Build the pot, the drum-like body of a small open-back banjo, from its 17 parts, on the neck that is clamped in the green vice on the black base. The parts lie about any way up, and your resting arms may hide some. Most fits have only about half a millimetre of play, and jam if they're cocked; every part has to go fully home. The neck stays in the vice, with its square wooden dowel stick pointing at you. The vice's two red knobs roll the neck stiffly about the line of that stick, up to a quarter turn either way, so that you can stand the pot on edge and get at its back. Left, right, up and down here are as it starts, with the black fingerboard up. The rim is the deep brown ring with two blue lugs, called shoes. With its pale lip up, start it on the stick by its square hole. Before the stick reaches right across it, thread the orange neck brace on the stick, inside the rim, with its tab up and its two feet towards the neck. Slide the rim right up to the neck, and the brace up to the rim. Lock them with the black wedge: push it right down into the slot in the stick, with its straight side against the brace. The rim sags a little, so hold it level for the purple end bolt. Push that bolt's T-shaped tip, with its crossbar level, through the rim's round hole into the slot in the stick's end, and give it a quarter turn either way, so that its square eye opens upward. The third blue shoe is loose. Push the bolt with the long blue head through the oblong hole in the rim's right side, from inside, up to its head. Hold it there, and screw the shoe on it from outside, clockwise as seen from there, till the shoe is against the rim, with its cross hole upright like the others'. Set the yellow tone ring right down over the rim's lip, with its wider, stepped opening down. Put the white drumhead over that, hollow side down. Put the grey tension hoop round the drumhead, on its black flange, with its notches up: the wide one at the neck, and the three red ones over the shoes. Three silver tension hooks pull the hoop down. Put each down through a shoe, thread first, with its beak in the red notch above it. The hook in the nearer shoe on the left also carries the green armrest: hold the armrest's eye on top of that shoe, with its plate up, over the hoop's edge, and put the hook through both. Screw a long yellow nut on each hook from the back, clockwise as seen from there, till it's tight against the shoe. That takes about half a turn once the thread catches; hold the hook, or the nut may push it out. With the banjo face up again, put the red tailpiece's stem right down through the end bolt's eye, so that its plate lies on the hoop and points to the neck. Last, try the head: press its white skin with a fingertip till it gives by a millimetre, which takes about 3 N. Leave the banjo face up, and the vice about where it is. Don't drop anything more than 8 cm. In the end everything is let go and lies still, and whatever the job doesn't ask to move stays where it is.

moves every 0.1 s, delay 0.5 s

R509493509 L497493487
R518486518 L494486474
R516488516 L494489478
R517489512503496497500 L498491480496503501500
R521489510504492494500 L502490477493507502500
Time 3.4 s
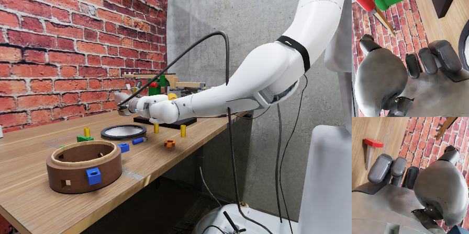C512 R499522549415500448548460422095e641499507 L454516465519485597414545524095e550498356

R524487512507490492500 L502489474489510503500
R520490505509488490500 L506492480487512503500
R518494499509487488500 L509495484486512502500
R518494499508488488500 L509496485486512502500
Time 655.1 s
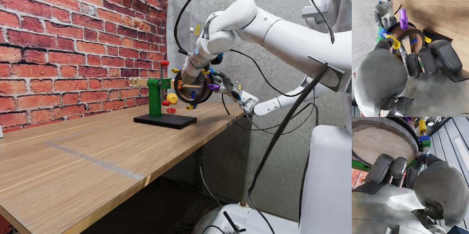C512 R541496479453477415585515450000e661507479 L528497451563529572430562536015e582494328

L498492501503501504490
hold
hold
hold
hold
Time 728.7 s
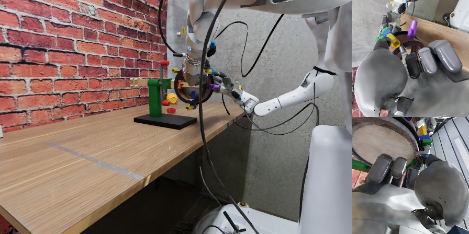C512 R541496478454477414585515450000e661507479 L530496456574516566458587526024e545465321

hold
R499500499
hold
R499500498
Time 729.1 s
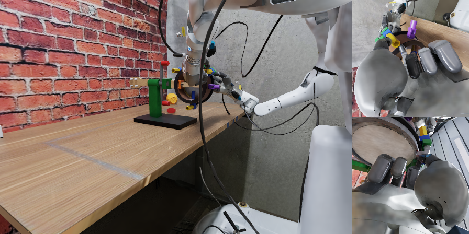C512 R541496478454477414585515450000e661507479 L530496456574516566458587526024e545465321

R498500498
R498500497
R500500500
hold
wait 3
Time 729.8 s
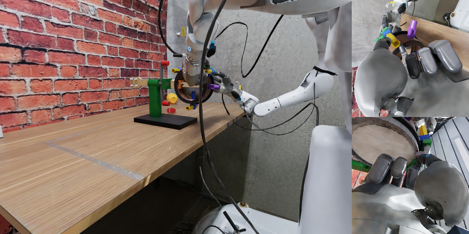C512 R541496478454477414585515450000e661507479 L530496456574516566458587526024e545465321

L501500501499500500476
L501500501499500500476
L500500500500500501486
L500500500500500500486
L500500500500500500486
L500500498
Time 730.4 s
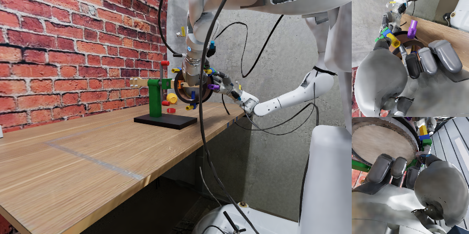C512 R541496478454477414585515450000e661507479 L530496456574516566458587526021e545465321

L500500498
hold
L499501502
L499502503501501503490
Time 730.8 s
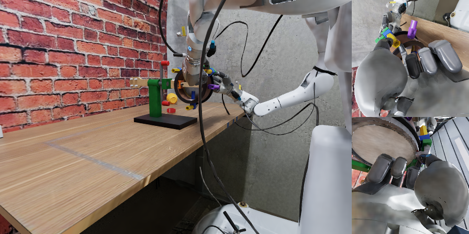C512 R541496478454477414585515450000e661507479 L530496456574516566458587526018e545465321

L499501503503501505490
L502499500505500507490
L503498495507500507490
L503497491508500508490
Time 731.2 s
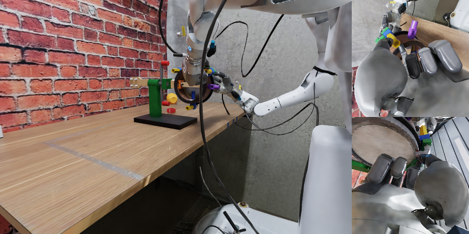C512 R541496478454477414585515450000e661507479 L530496456574516566458587526018e545465320

L502500496508500510490
L503503503507500510490
L502505508507500509490
L501504505507500510490
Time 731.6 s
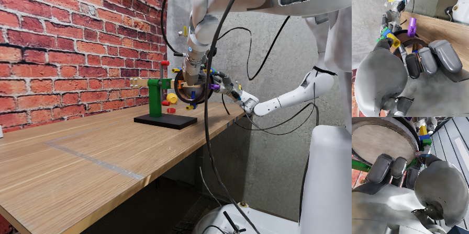C512 R541496478454477414585515450000e661507479 L530495456573518566452582531017e548466319

L501503498507500511490
R499501497 L501502492507500510490
R499500498 L502502493508499510490
L499504499508499510490
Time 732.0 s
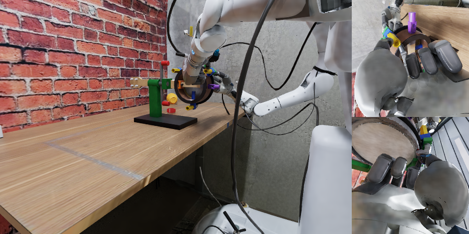C512 R541496479454477414585515450000e661507479 L530495456570522568440570539017e557468315

L500500500500500500490
L500500500500500500490
L500499500501500503490
hold
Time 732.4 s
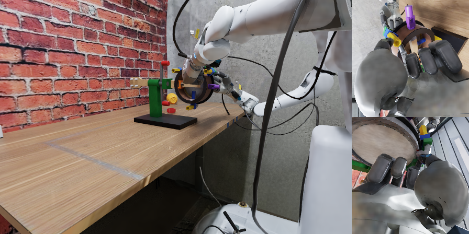C512 R541496478454477414585515450000e661507479 L530495455565526571429552547016e563470313

hold
L499501499
L499501498
L500500500
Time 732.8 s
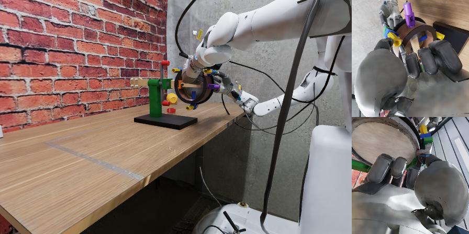C512 R541496478454477414585515450000e661507479 L530495455564526572427548548015e565471312

hold
hold
L499500502
L499500503
L499500502
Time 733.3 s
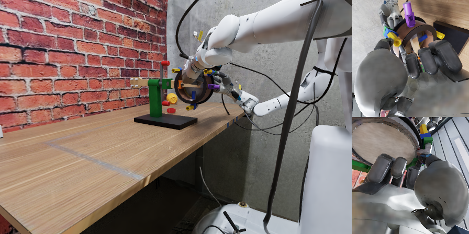C512 R541496478454477414585515450000e661507479 L530495455564526572427548548015e566471312

hold
R503500503
R505500506
R505501507
R503501504
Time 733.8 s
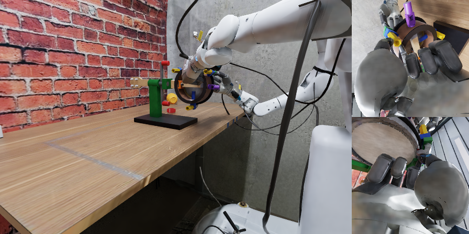C512 R541496478454477414585515450000e661507479 L530495456564526572427548548015e566471312

R503501504
R504501506
R504501507
R504501506
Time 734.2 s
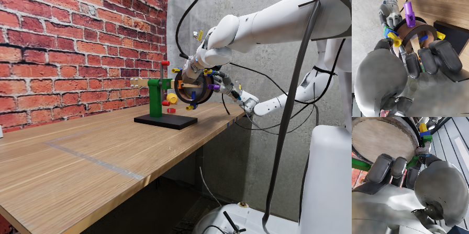C512 R541496480454477414585515450000e661507480 L530495456564526572427548548015e566471312

R503501503
R501501501
hold
hold
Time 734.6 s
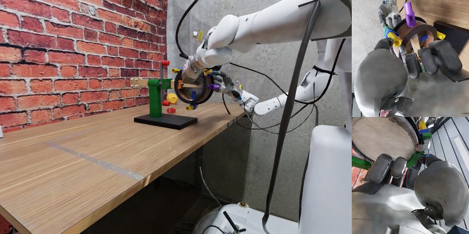C512 R543496482454477414585515450000e662506481 L530495456564526572427548548015e566471312

L499500500501500502490
L499500500503500504490
L499501500504500506490
L499501500504499507490
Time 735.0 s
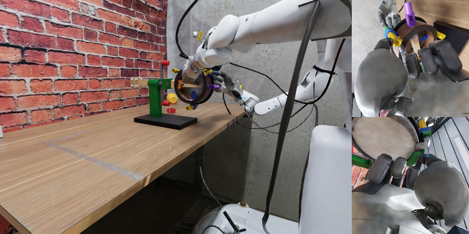C512 R543496483454477414585515450000e662506482 L530495456564526572427548548015e566471312

L499501499504499507490
L500502497505499508490
L500503498506500508490
L500505502506500508490
L499506507505500508490
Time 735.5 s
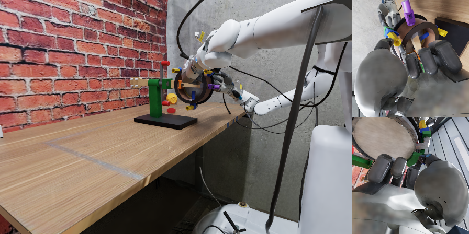C512 R543496483454477414585515450000e662506482 L530495456563527573424541550015e567472312

L499506505505499508490
L498505499505499509490
L498505493505499509490
L499504495505499508490
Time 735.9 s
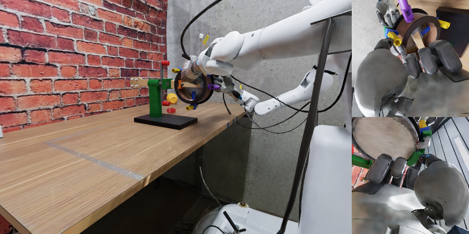C512 R543496483454477414585515450000e662506482 L531495455559528575420528553015e570474313

L498505502505499508490
L497509507505499509500
L497508506505499509500
L497507500503499509500
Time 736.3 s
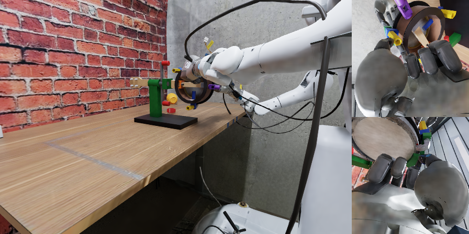C512 R543496483454477414585515450000e662506482 L531494456556529578417512555014e571478315

L497506495503499509500
L498505495504499509499
L497506502505499509500
L496508507504499509500
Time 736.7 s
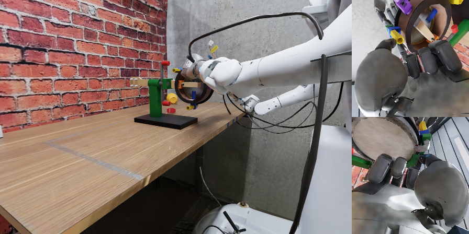C512 R543496483454477414585515450000e662506482 L533493457552528580417495556005e573482318

L497507506504498509500
L497506500504498509500
L498505495504498509500
L498505496504498509500
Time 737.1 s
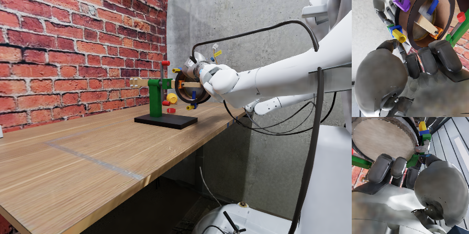C512 R543496483454477414585515450000e662506482 L534492456549529583419479555000e573486320

L498504502505498510500
L497504507506499510500
L496505508506499509500
L496505506505499510500
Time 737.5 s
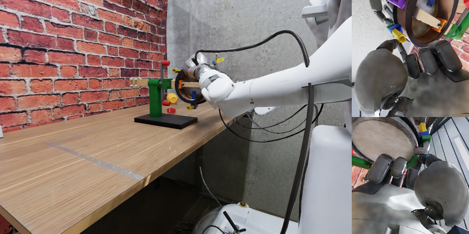C512 R543496483454477414585515450000e662506482 L535493457543528586423462551000e573491326

L496505501505498510500
L497506496504498510500
L498506496504498509500
L498504501505499509500
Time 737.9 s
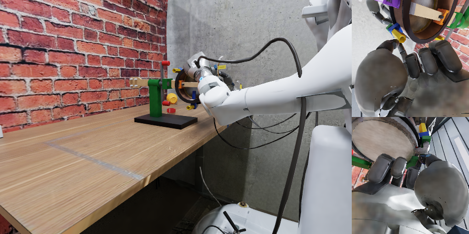C512 R543496483454477414585515450000e662506482 L536493458539525588429447547000e573494330

L498503507506499509500
L498503510505499509500
L498505509503499507500
L497506506502499505500
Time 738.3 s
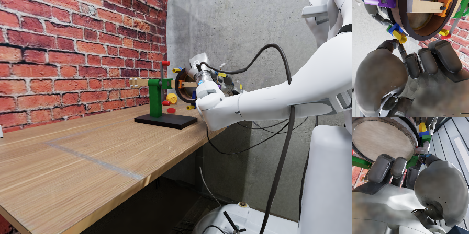C512 R543496483454477414585515450000e662506482 L536494457535524591436436542000e572498335

L498506501501498504500e506506510
L501506498499498502500e511504504
L501506496
L500505497
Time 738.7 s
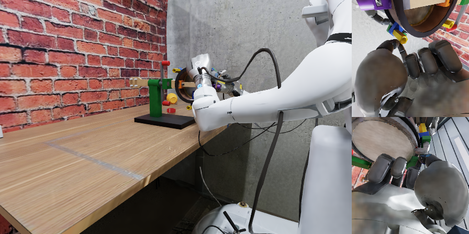C512 R543496483454477414585515450000e662506482 L537494458533520592444425536000e571500341

L500505499
L499504500
L499504500
L499504500
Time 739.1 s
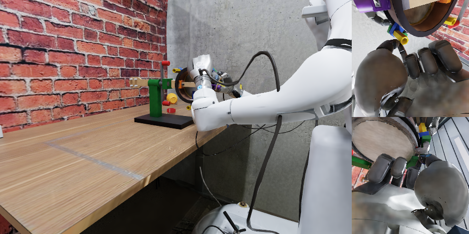C512 R543496483454477414585515450000e662506482 L538495458531519593447422534000e572502343

L499503500
L499503500
L499503500
L499503500
L498503500
L498503500
L499503500
L499503500
L499503500
L499502500
L499502500
L499502500
L499502501
L499502501
L499502500
L499502500
L499502501
L499502501
L499502500
L499502500
L499502499500499500514
L500502497500499500508
L498501492499500500512
L495499488500500500508
L492498485500500501515e500498497
L492499485500500500511e500499498
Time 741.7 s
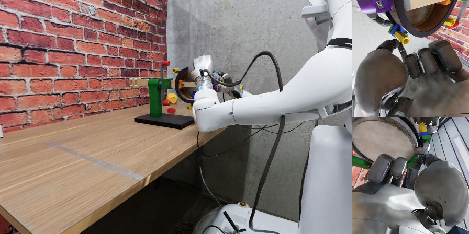C512 R543496483454477414585515450000e662506482 L538496458530520593447422534001e573502343

L492498489501499500506
L495499495496499493511
L497500499491500486510
L499501500490500483505
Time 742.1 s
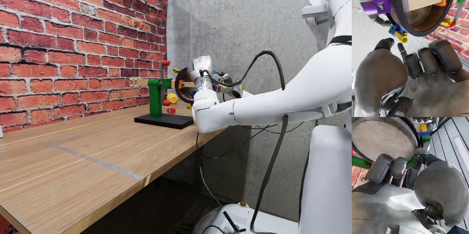C512 R543496483454477414585515450000e662506482 L537496455530521593447422534015e573501341

L501501501490500483500
L503501501489500483500
L503500501489500483500
L503499501490500483500
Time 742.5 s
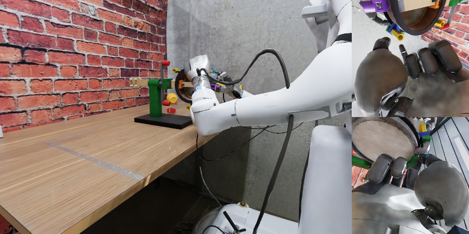C512 R543496483454477414585515450000e662506482 L534496451530523592442428537029e574500338

L503499502490500483500
L502499502490499483500e502478477
L501498501490499483500e500478478
L502498501489500483500
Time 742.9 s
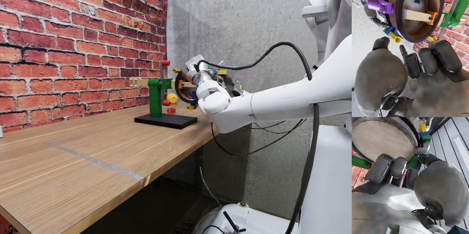C512 R543496483454477414585515450000e662506482 L532497452535529589426451545031e578494329

L501497501489500484500
L500496501490500484500
L500497502490499484500
L499497502490499484500
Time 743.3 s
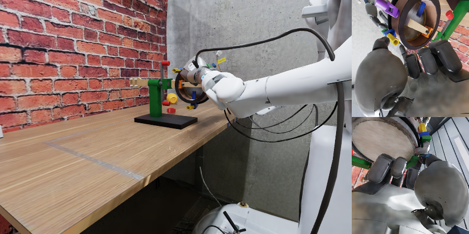C512 R543496483454477414585515450000e662506482 L531497452543532585415482550031e579486319

L500496502490500484500
L500495501495500491500
L501495501
L501497501
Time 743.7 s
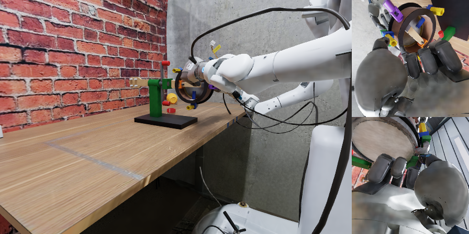C512 R543496483454477414585515450000e662506482 L530498453550534580414511549031e578479314

L500498501
L500498501
L500498501
L500498501
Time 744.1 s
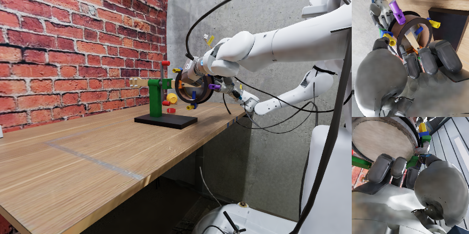C512 R543496483454477414585515450000e662506482 L530497453554534577416527547031e577476312

L500498501
L500498501
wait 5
L501499502499500499494
L502498505498500498494
L503497505
L503497505499501499500
L503499506498501498500
L503498506
L504497506499501499500
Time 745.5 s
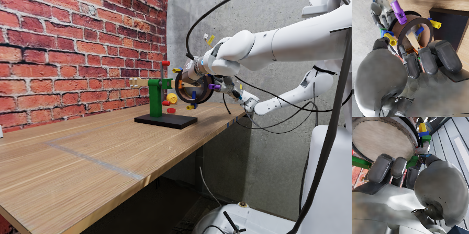C512 R543496483454477414585515450000e662506482 L530497454555533577417529547029e576476312

L503499504
L502500504
L502501503
L502501503
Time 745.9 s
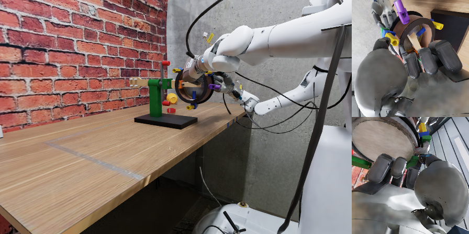C512 R543496483454477414585515450000e662506482 L531496456556533576417532547028e574477313

L500500500
L500500500
hold
hold
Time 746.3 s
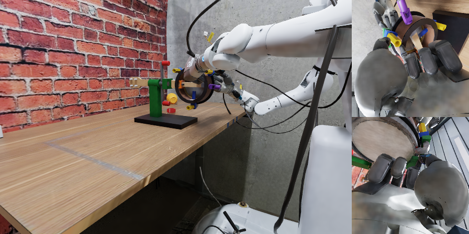C512 R543496483454477414585515450000e662506482 L532495458556533576418533547028e573477314

L500500500500500500474
L500500500500500500474
L501501500500500500488
L501501500500500500488
L501501500500500500488
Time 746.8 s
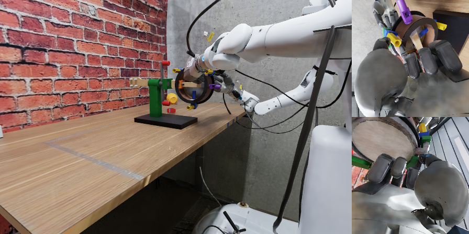C512 R543496483454477414585515450000e662506482 L532495458556533576418533547027e573477314

L499502510
L498502512
L499500505
L498500495
L500499492
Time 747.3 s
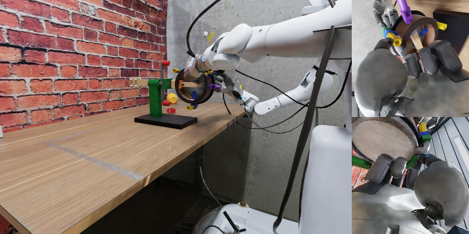C512 R543496483454477414585515450000e662506482 L532495458556533576418532547016e572478314

L500500498
L500501505501500501490
L500502509503501503490
L499501506503500505490
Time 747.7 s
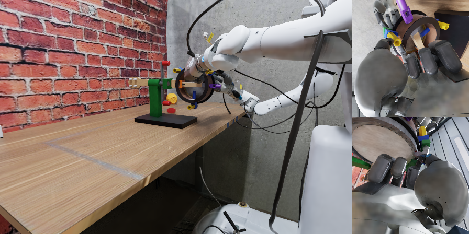C512 R543496483454477414585515450000e662506482 L533495461557532576418532548015e571479316

L500500500500500500490
R500500497 L500500500500500500490
R500500497
R500500498 L500500499
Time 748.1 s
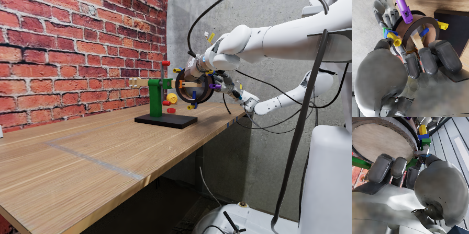C512 R543496483454477414585515450000e662506482 L533495461556532576418531548015e571479315

R500500498
R500500498
R500500498
R500500498
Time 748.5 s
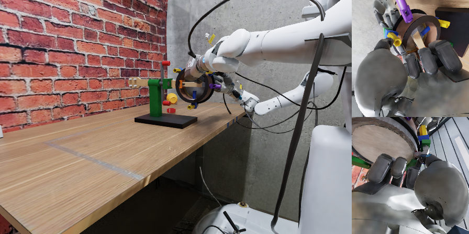C512 R543496484453477415585515449000e662506482 L533495462556532576417529549015e571480316

L500500499502500503490
L500500499503500506490
L500500499504500507490
L500500500504500507490
L500500500505500507490
L500500500500500500490
L500500500500500500490
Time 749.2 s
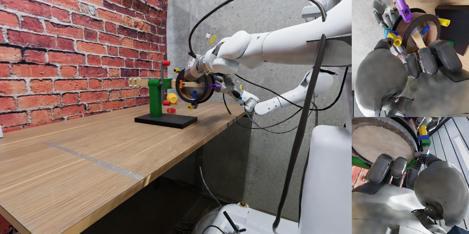C512 R543496483453477415585515450000e662506482 L533495461555533577416525549015e572480316

L500499499
hold
hold
hold
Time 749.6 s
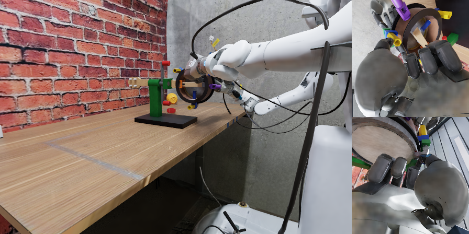C512 R543496483454477414585515450000e662506482 L534495461552534578415515550015e573480316

L500500501
L500500502
hold
hold
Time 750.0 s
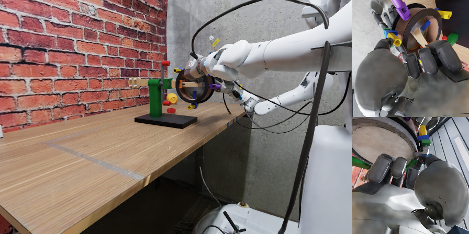C512 R543496483454477414585515450000e662506482 L534495461552534578415514550015e573480316

hold
hold
L500500501502500503490
L500500501503500505490
L500500500500500500490
L500500500500500500490
L500499499
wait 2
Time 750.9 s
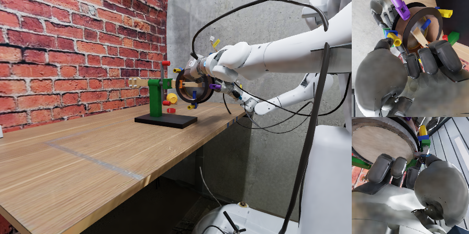C512 R543496483453477414585515450000e662506482 L534495461551534579414511550015e573481316

hold
L500500499500500500514
L499501499500500500510
L499501499500500500514
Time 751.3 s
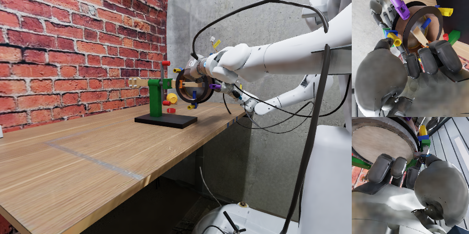C512 R543496483454477414585515450000e662506482 L534495461551534579414510550015e573481316

L498502498500500500507
L497501495
L495502493
L494503491
L494503490
